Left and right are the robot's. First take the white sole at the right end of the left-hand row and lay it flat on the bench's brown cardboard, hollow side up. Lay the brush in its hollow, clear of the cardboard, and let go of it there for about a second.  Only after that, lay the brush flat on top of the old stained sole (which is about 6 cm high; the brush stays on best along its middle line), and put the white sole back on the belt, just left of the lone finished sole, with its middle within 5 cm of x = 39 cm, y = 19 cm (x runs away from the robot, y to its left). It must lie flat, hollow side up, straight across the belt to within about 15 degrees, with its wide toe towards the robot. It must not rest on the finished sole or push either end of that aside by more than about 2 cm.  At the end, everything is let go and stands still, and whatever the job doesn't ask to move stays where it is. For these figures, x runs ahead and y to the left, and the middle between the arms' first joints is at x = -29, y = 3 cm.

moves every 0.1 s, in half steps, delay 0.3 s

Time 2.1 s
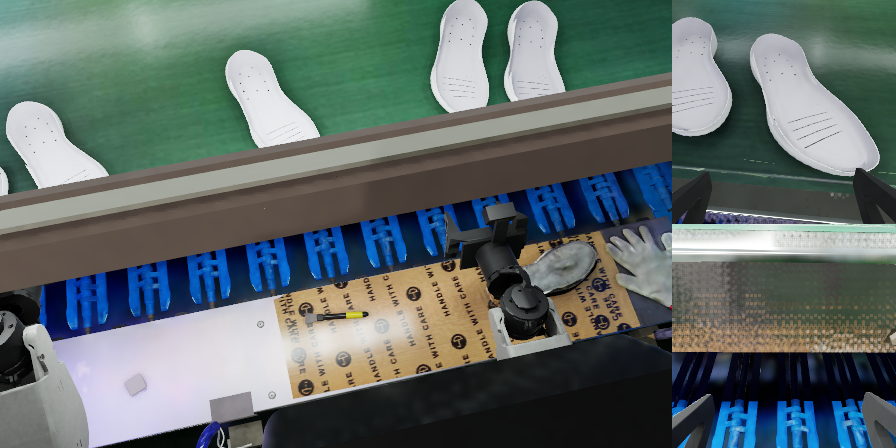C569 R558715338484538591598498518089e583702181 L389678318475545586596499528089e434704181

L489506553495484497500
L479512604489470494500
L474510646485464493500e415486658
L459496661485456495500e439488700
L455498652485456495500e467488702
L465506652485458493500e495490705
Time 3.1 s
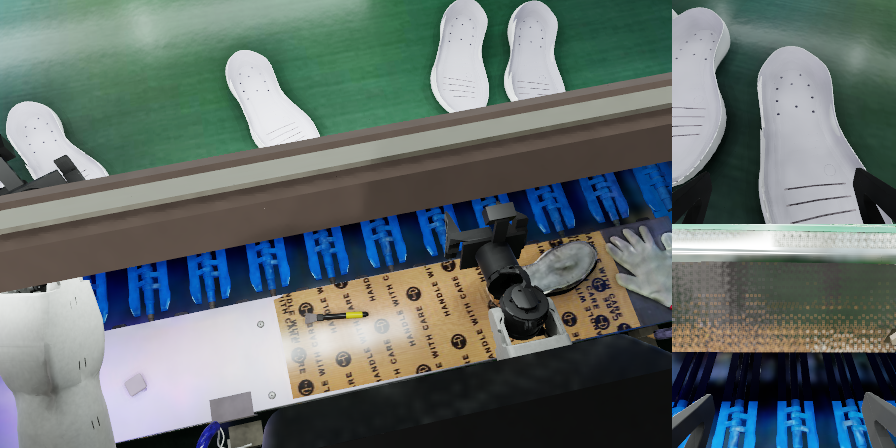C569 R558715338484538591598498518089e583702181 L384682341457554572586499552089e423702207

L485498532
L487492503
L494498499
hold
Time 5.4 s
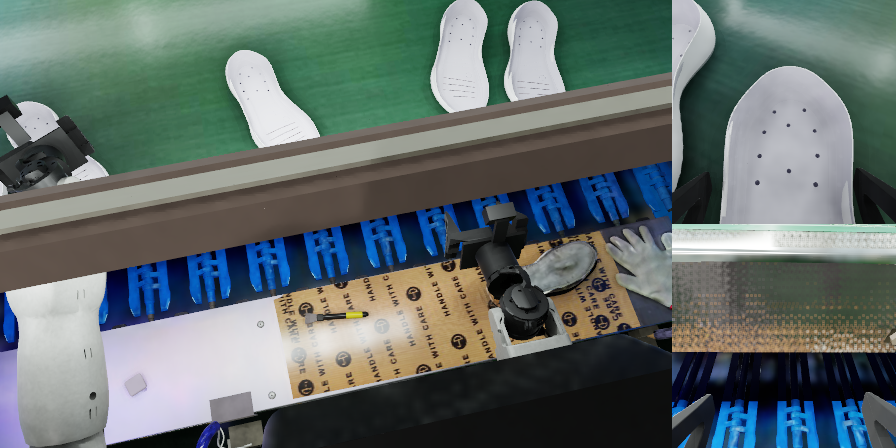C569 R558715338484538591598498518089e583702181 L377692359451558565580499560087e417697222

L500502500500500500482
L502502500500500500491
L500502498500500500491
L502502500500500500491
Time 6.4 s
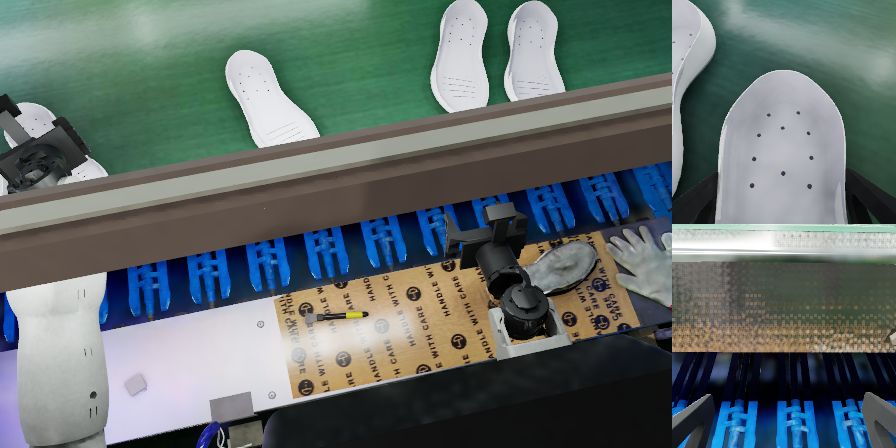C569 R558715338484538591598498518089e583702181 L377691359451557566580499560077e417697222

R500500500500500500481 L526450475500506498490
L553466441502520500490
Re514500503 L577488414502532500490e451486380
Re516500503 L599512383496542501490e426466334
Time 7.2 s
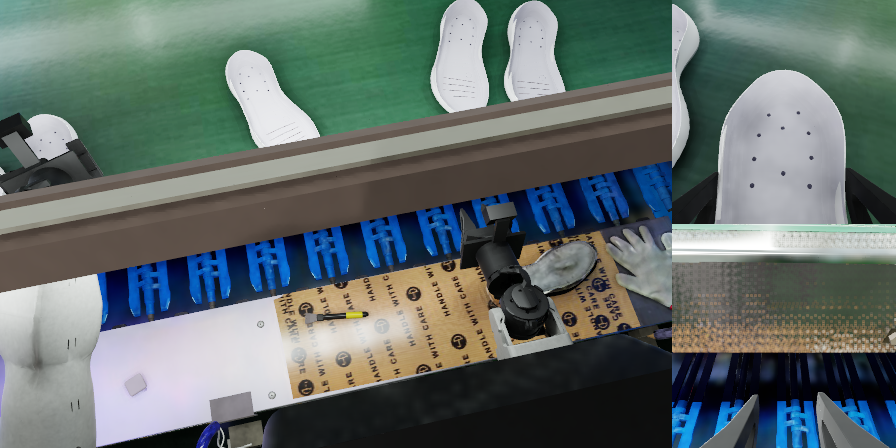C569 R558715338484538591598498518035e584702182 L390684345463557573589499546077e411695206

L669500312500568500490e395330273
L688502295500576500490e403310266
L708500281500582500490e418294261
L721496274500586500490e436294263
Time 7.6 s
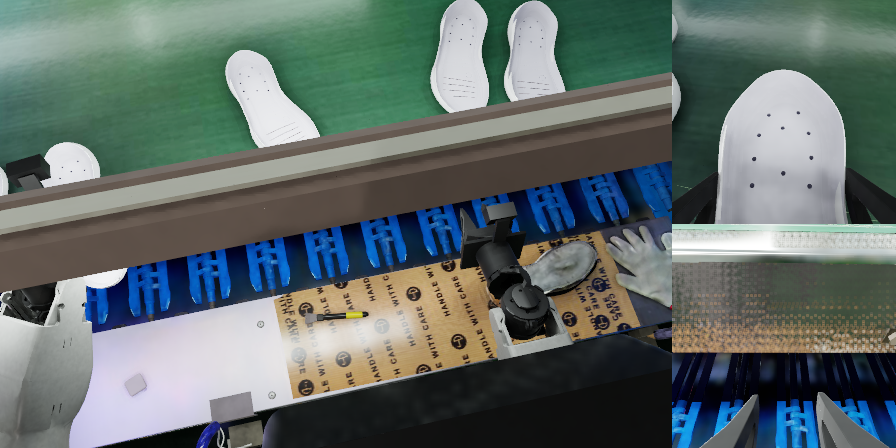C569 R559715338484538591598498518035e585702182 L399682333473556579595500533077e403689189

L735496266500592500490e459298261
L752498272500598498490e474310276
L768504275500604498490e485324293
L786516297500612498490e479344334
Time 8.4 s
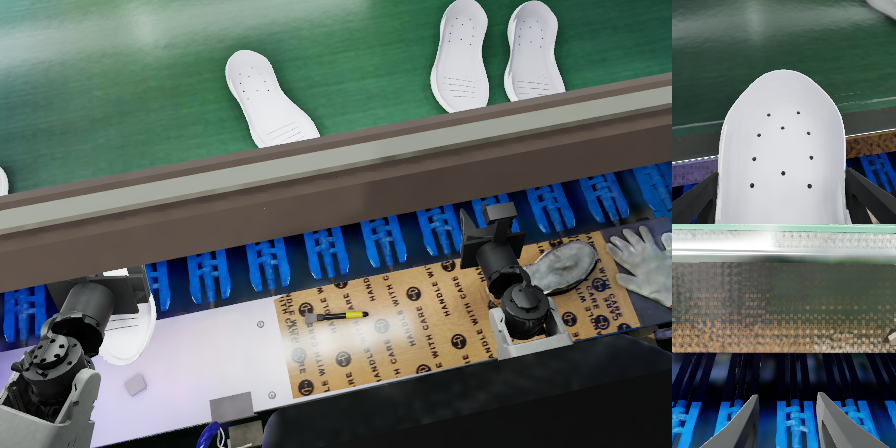C569 R558715338484538591598498518035e585701182 L420684309499554584600501501077e394669160

R510518490493482493500 L671572441494564499490e467494551
R517528485490474488500e594486511 L587546495505534503490e490524551
R521526488492482488500 L553538513505520503490
R518532483489474485500 L547544518504514503490
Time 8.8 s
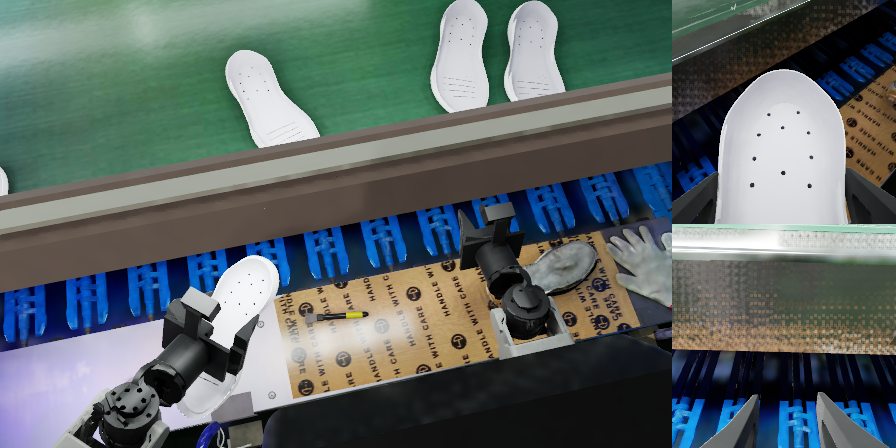C569 R558715338482539590598498521035e586701182 L461696292542556572588496452077e389660156

R515528485490478488500 L546538515504512501490
R520532484489474485500 L560548514502516498490
R519526488492480488500 L544538515502512500490
R520532484488474487500 L560552516502516498490
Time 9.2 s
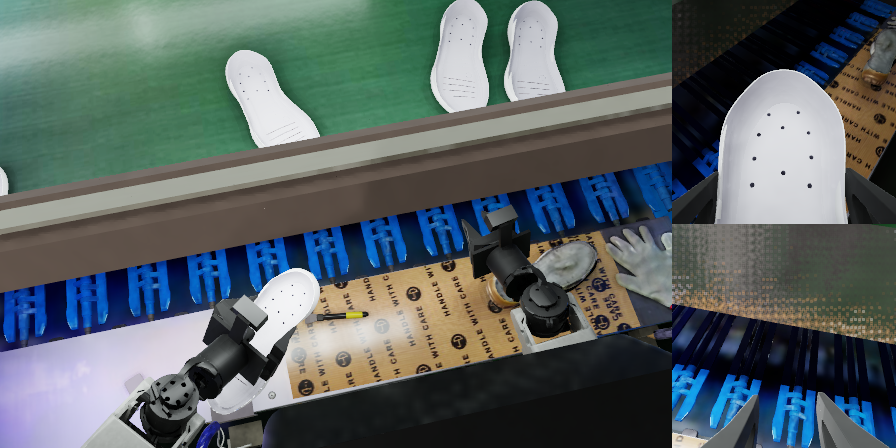C569 R560720335469545584592492538035e603699184 L476708291553556563576500435076e389666165

R519526488492482490500 L542534517502510500490
R520530484491474486500 L566556515500518498490
R521524488492480488500 L542532517502510498490
R522530484491472486500 L564556515502518500490
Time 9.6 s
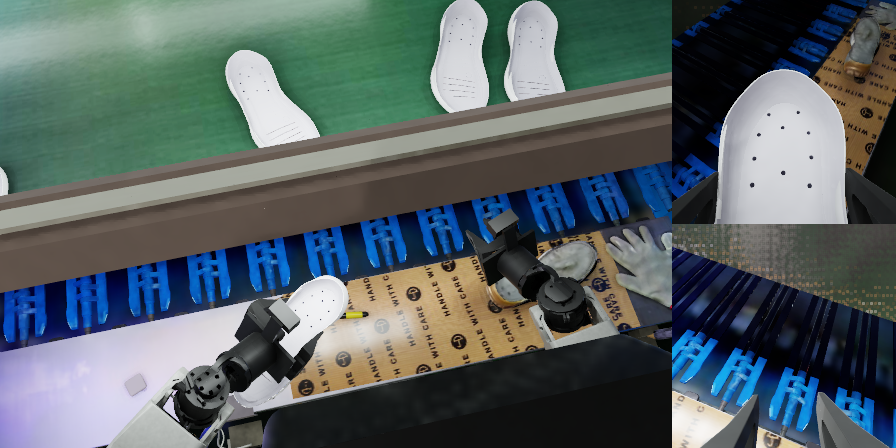C569 R562725333460552575584488553035e616695188 L487718291560557557569500428076e394675171

R519524488492480488500 L542532515502510500490
R521528486493474486500 L567556514500516498490
R516520491494480489500 L542530517502508498490
R517528485491472486500 L563558513500516500490
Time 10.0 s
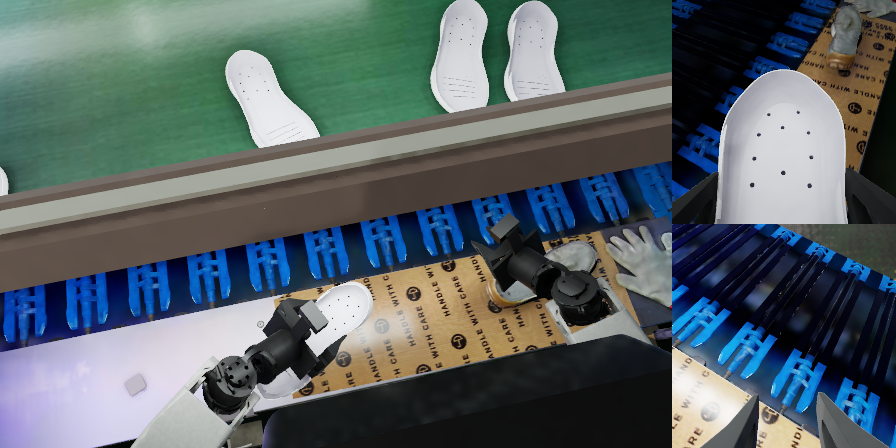C569 R565730330453560565574486566035e628690193 L497729292565557550561500421076e399682177

R516520491494480489500 L542530513502512498490
R521530486493470486500 L564556515500518500490
R524532484491464484500 L584570517502522498490e565552554
R521526488493470486500 L564556515500516500490e553540541
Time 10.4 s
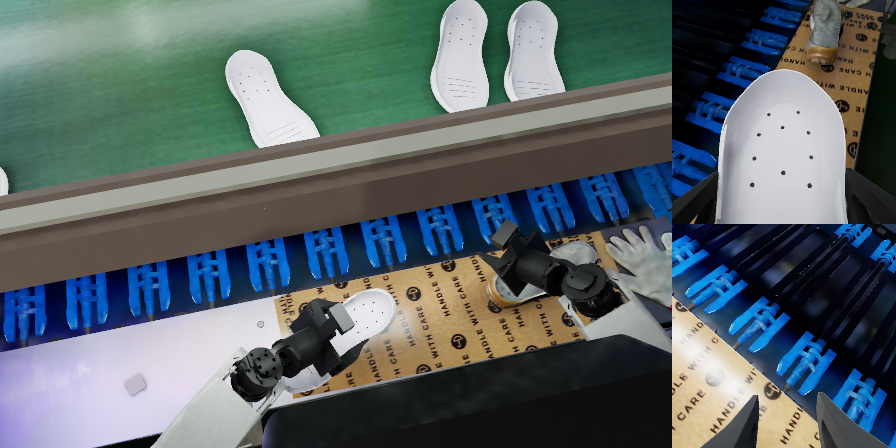C569 R568735326449568553561486578035e639684199 L508739292570557543552500415076e406689183

R529524496493470484500 L574552519500514498490
R525534487489460482500 L581574512500520498490
R529542477486452479500 L591612516500524502490
R541538490488454477500 L578604518500516498490
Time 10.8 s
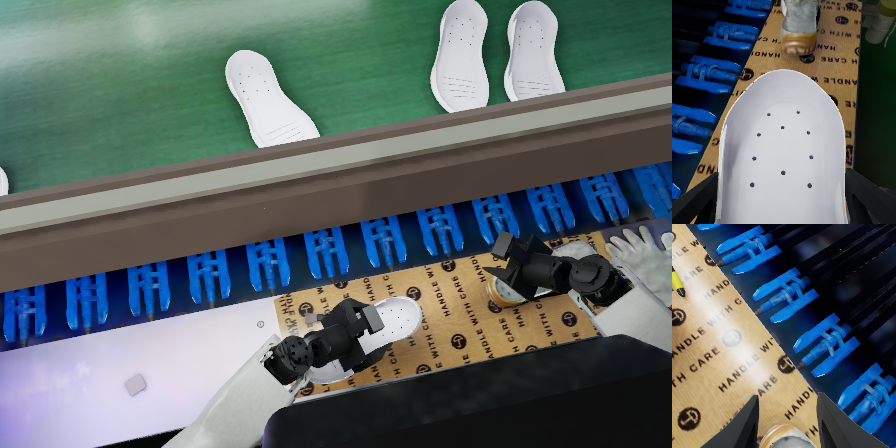C569 R571742322446575537543487589035e649677208 L521752294574558534541500409076e416697192

R538536491488454479500 L557596520503508496490
R536534493490456480500 L529578516
R534534493490456480500 L514564509
R520518502496474489500 L507544506
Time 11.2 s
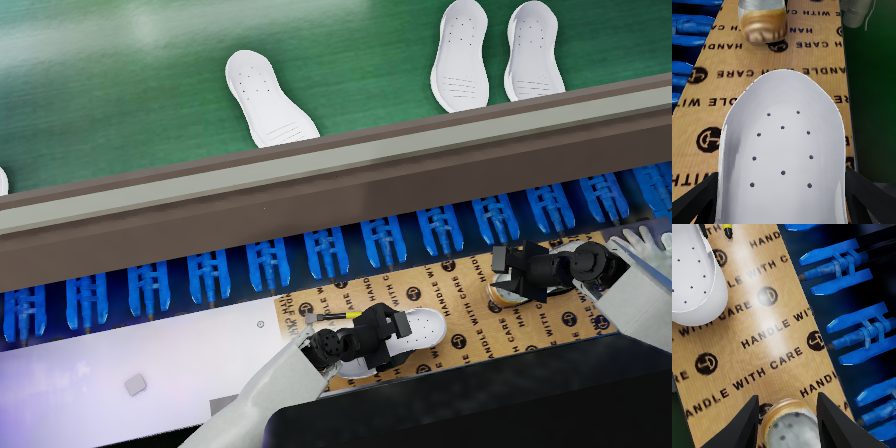C569 R576751316449585512512494599035e657670221 L536772294578558523528499404076e427704202

R507500514501492496500 L509532506
R502494513 L511512506
L509500506
L505496505
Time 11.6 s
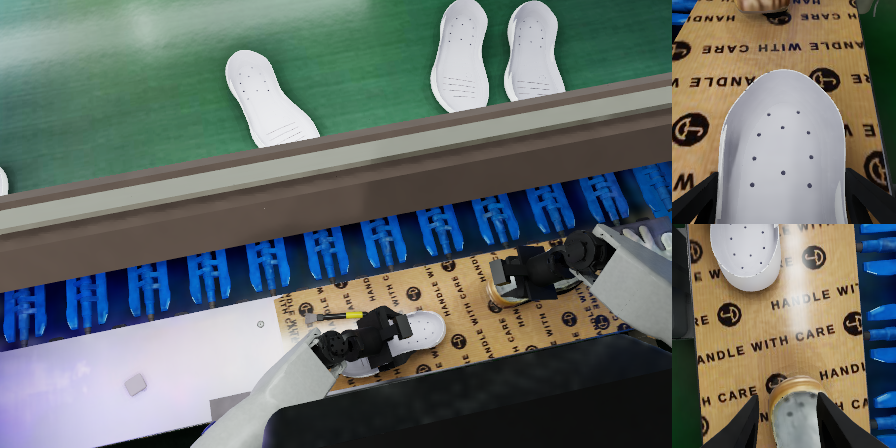C569 R581757313458591495489501599035e659667232 L537785295578558523528499404076e434706205

L504496503
L502498502
hold
hold
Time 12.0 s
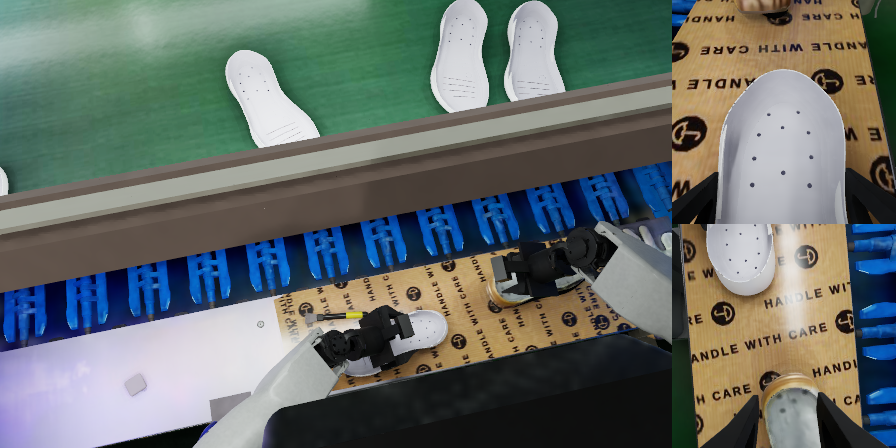C569 R581756315458591496489500599035e659667232 L538786295579557523528500404076e435706206

L502498502500500500514
L502498502500500500515
L502498500500500500512
hold
hold
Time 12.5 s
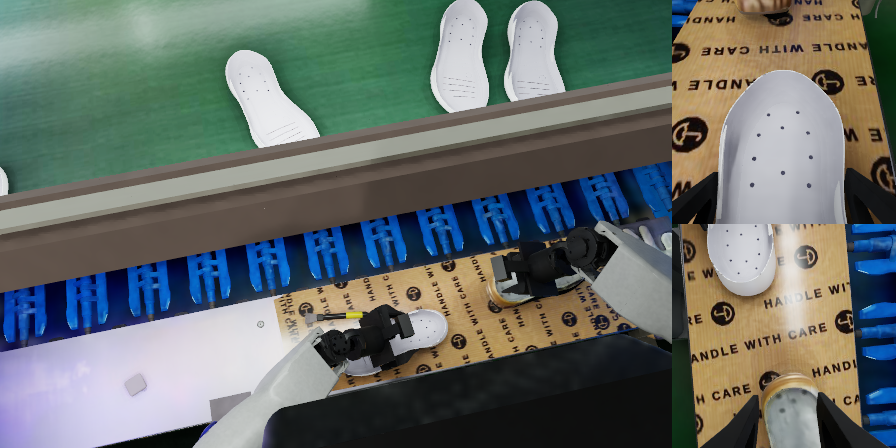C569 R581756315458591496489500599035e659667232 L538786296579557523528500404083e435707206

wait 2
L496486497
L491472496
L485450495
L473444494
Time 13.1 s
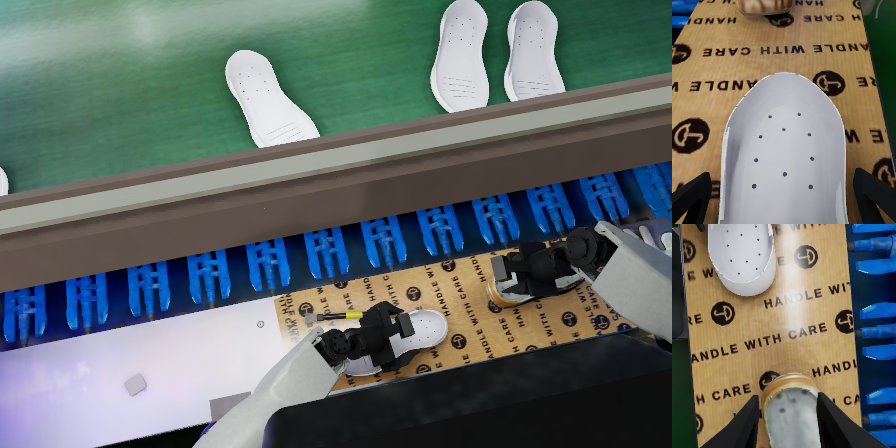C569 R581756315458591496489500599035e659667232 L538785296578558523528500404089e435706206

L438442485
L411442478498498502500
R474506497 L373470470497496505500
R450512496 L354498466496496507500
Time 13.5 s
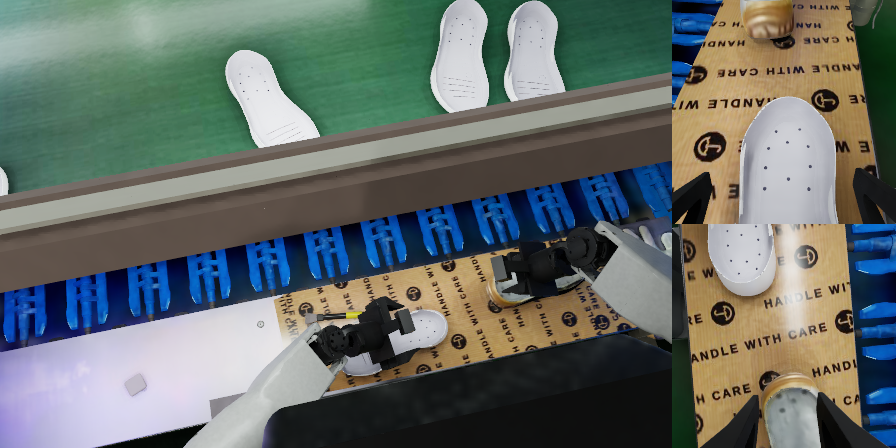C569 R581756315458591496489500599035e659668232 L536775296579557524528501404089e429704204

R406522491 L349512461496496507500
R380528490500504502500 L353510460497496505500e423444446
R357528491502506502500 L357506463e429444447
R350528494502506502500 L359506461497496504500
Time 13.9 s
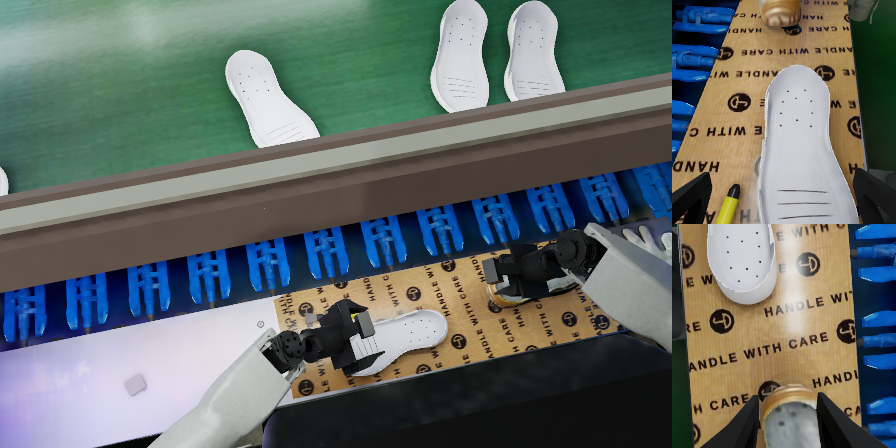C569 R576759314459591495488500599035e655671233 L514768293577558525531501405089e413696196

R350528496 L373506462497496504500
R351528500501506504500 L381506464497498505500
R357532502502506502500 L409504473
R356532497 L430502482
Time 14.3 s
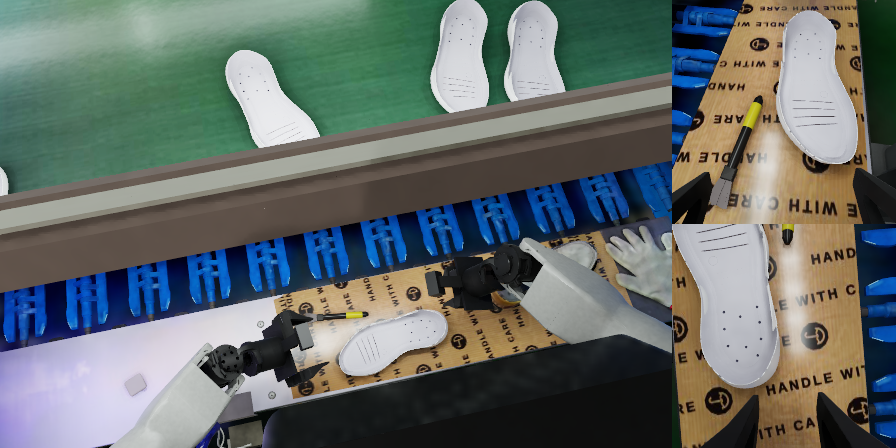C569 R550765310458591495488500599035e641686234 L487768288575560527533501406089e400686188

R358530494500504500500 L466502489
R364528495500506500500 L487504491
R396520501500506502500 L499502496
R422516501 L501502496
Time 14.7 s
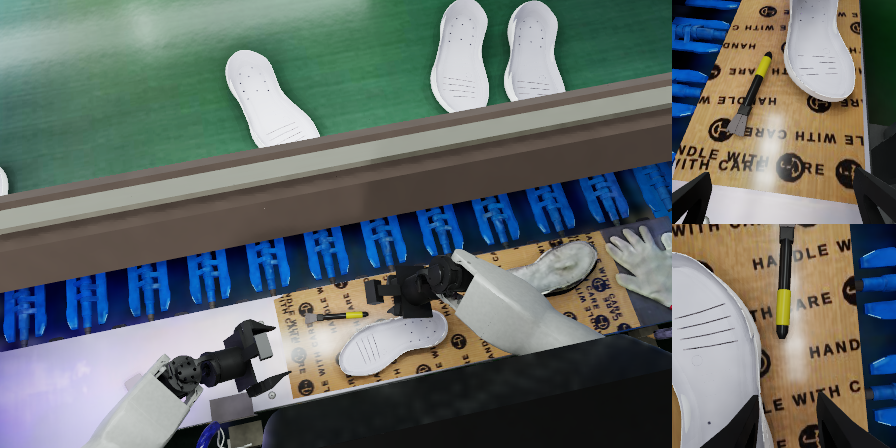C569 R522772308458590496490499599035e623698237 L471768284574562528534501406089e392678185

R463510503
R493506507
R505502507
R507502506
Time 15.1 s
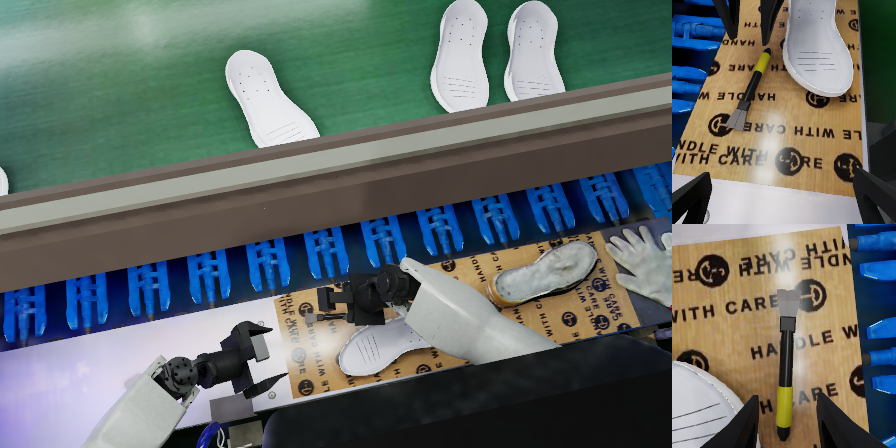C569 R503776305455589496490500600035e608705239 L470768284574562527534501406089e391677184

R507502506
R507502506
R507502506
R507502506
R505502503
hold
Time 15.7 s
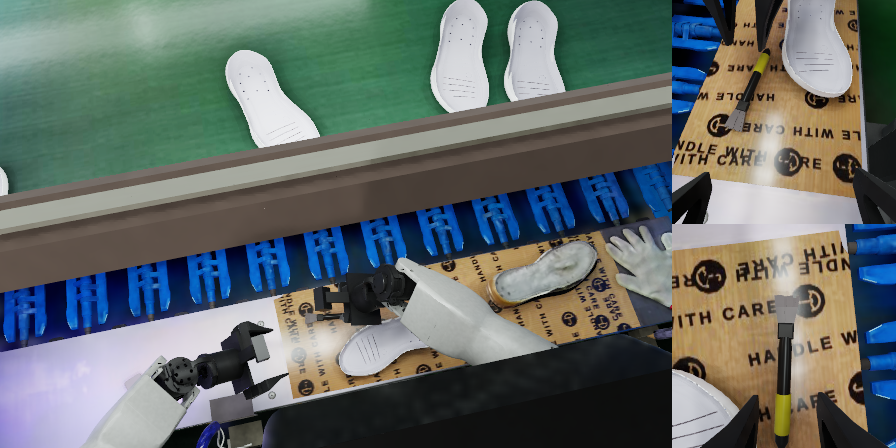C569 R501776306456590496491500600035e606705239 L470768283574562527534501406089e391677184

hold
hold
hold
R496514499
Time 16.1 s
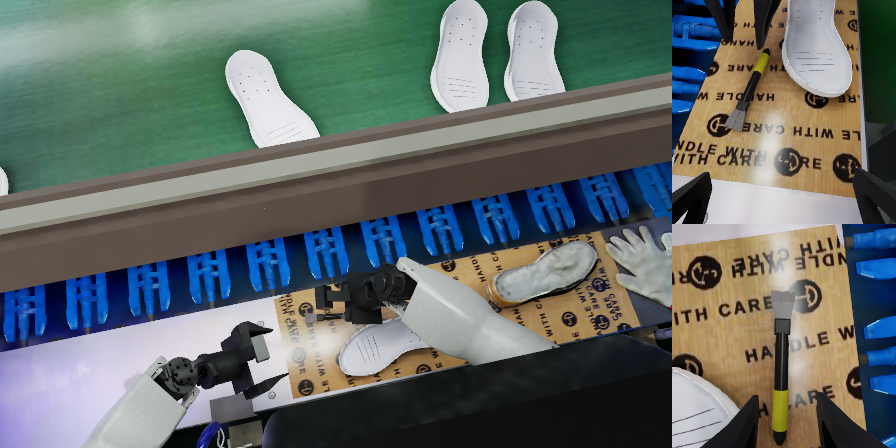C569 R502776306456590497492500600035e606705239 L470768283574562527534501406089e391677184

R493530496
R487546493500502500500
R477550491
R476544489
R480538490
R483528493500498502500
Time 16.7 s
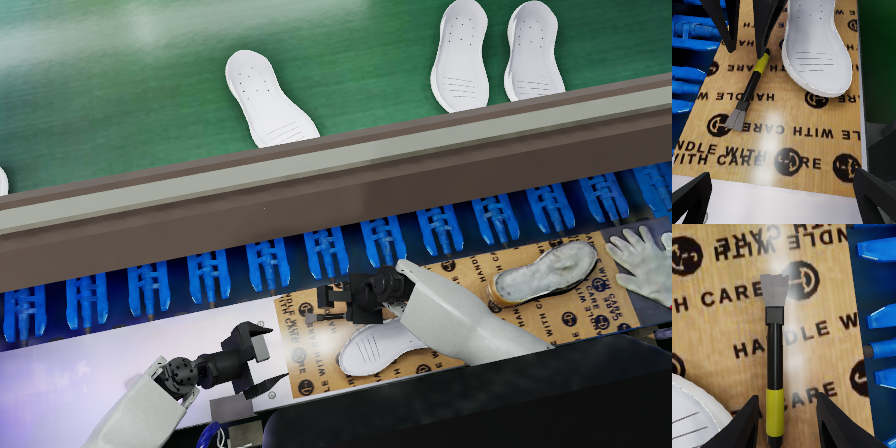C569 R503783308458591499495499600035e604706239 L470768283574562527534501406089e391677184

R485524495
R485512493
R487502495
R490498498
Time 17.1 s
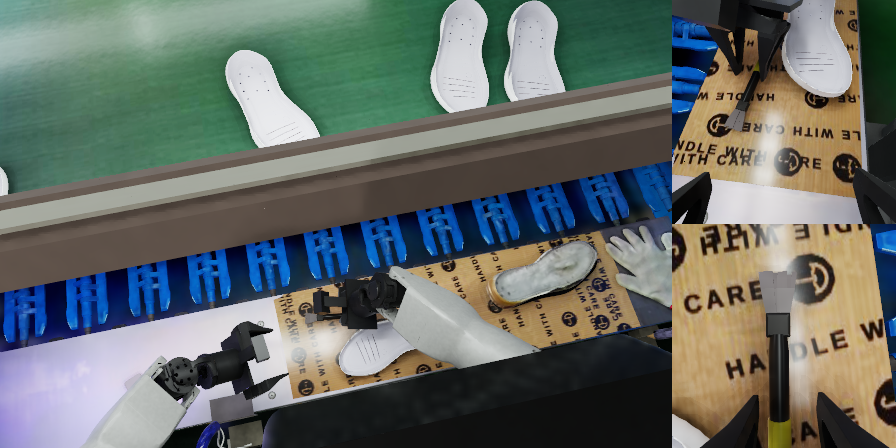C569 R501791306458591498496500600035e600707238 L470768283574562527534501406089e391677184

R490496500
R488496498
R490496498
R490496498
R490496498
R490496498
R492498498
R494498499
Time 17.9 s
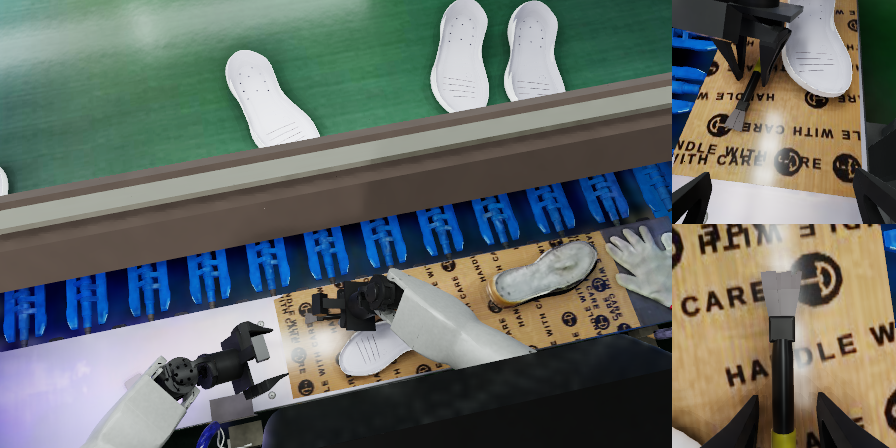C569 R501792306458591498495500600035e599707237 L470768283574562527534501406089e391677184

hold
hold
hold
R500500502500500500465
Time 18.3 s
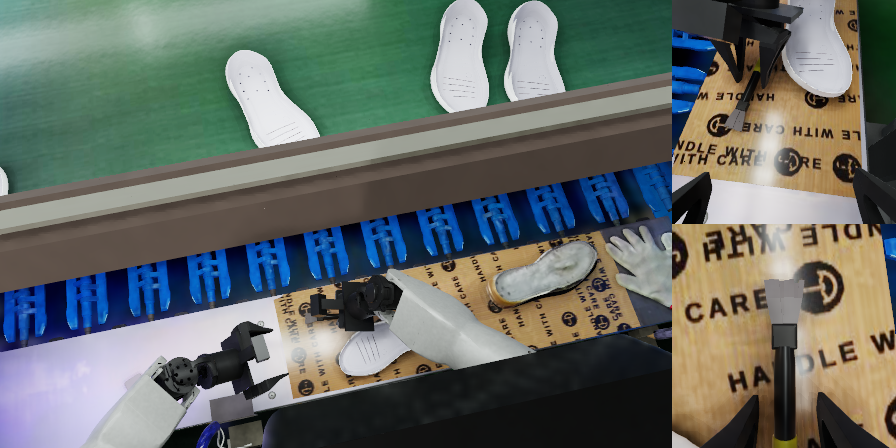C569 R500792305458591498495500600035e599707237 L470768283574562527534501406089e391677184

R500500500500500500465
R500500500500500500478
R500500500500500500489
R500500500500500500489
R498500500500500500489
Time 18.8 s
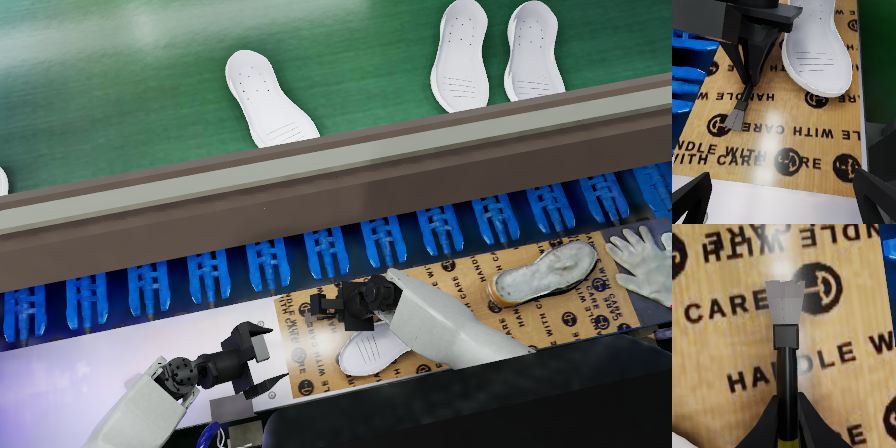C569 R500792306457590498494500600012e599707238 L470768283574562527534501406089e391677184

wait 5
R502480498
R505460497
R519430488500498500490
R538414481498494498490
R577438465498482498490
R575476470500484498490
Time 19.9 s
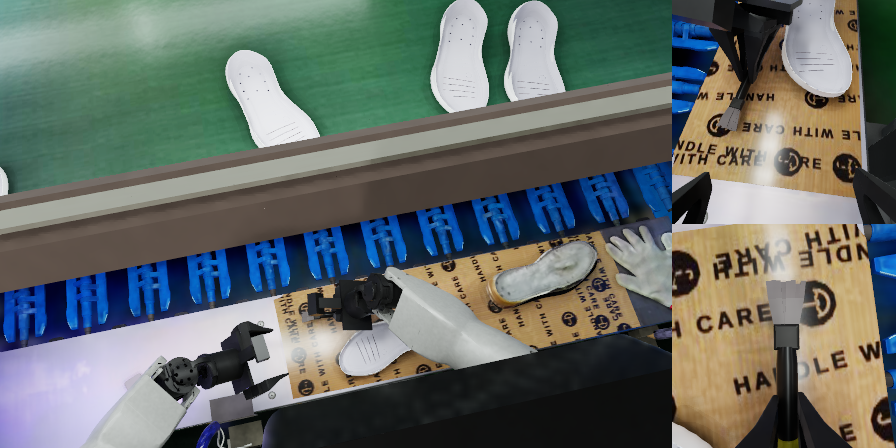C569 R498786305456590498493499600012e601707238 L470768283574562527534501406089e391677184

R590492461501478496490
R569496463496482497490
R570506455498474500490
R589528455500472500490
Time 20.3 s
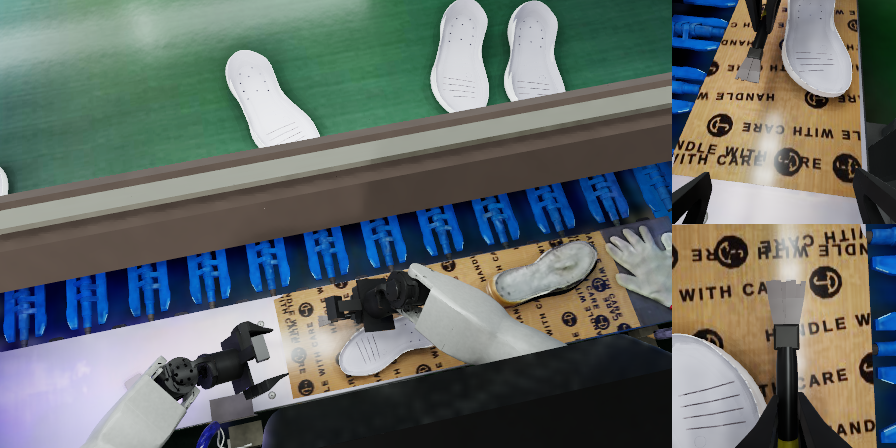C569 R507775302457590496485497599012e613703238 L470768283574562527534501406089e391677184

R575548464498480498490
R552560476497492495490
R515552489
R496536491
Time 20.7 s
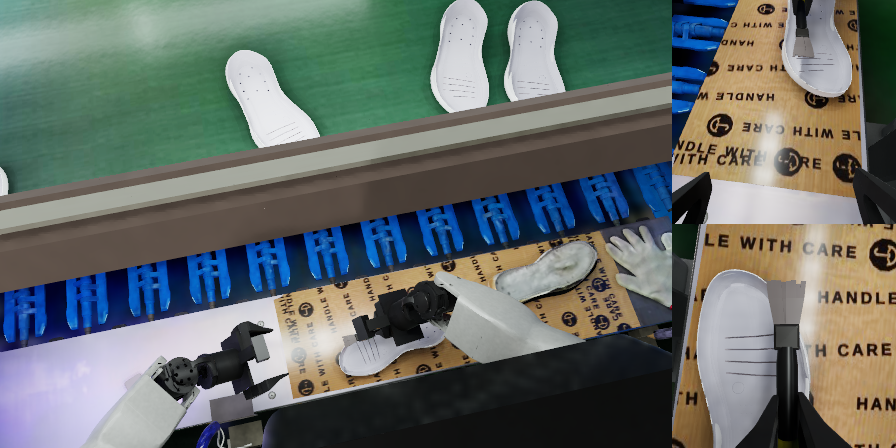C569 R522777294459590487466498594012e625697237 L470768283574562527534501406089e391677184

R496518497
R500508498
hold
hold
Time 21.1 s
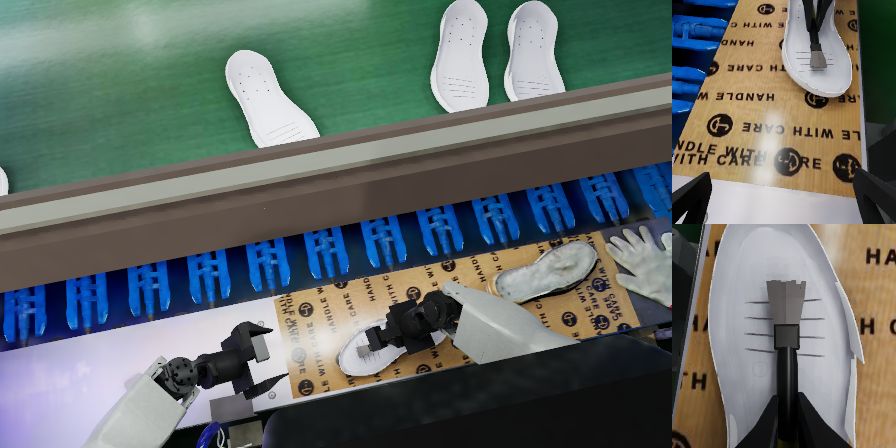C569 R527786291460591485464500593012e627696236 L470768283574562527534501406089e391677184

hold
R502500498500500500525
R500500500500500500525
R500500500500500500521
hold
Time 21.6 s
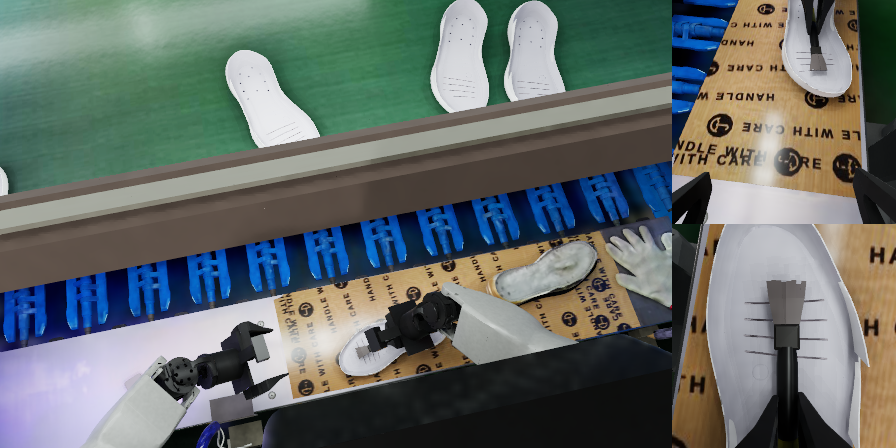C569 R527787291460590485465500594013e626697236 L470768283574562527534501406089e391677184

hold
hold
hold
R506482501
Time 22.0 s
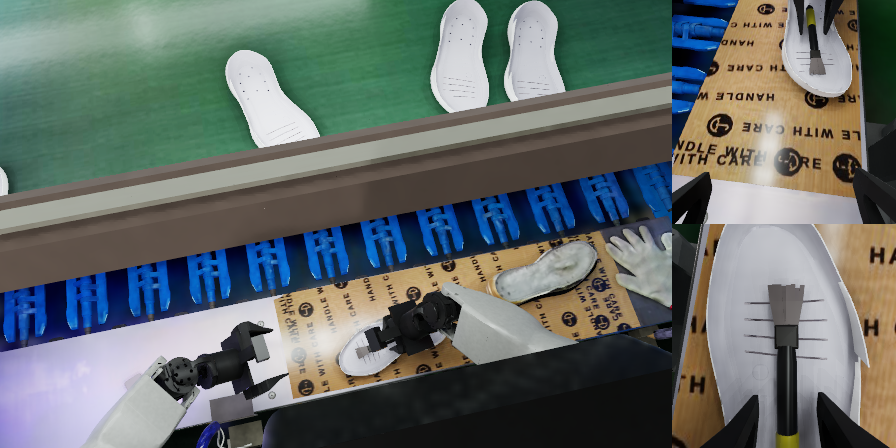C569 R527787291460590485465500593035e626696236 L470768283574562527534501406089e391677184

R509462504
R514450503
R519452506
R516474501
R509492496
R505502495
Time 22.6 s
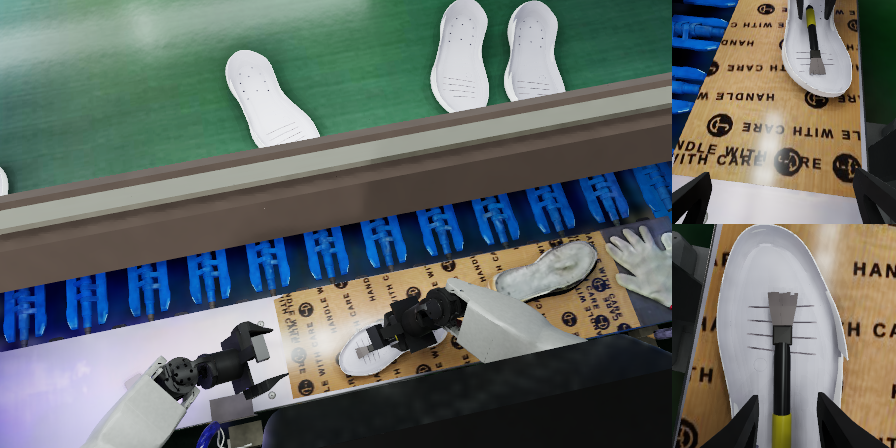C569 R527781292459590485463498593035e629695236 L470768283574562527534501406089e391677184

R503502495
R503502496
R503502496
R503502496
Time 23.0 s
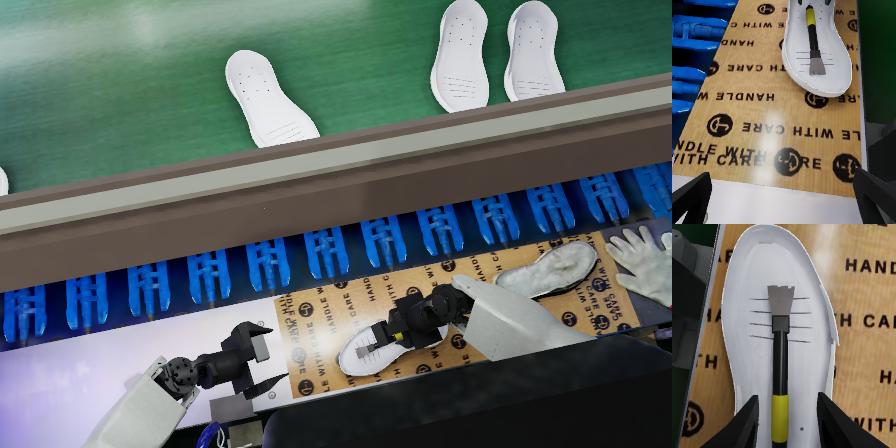C569 R529777293459590486463498593035e631693236 L470768283574562527534501406089e391677184

R503502496
R503502496
R503502496
hold
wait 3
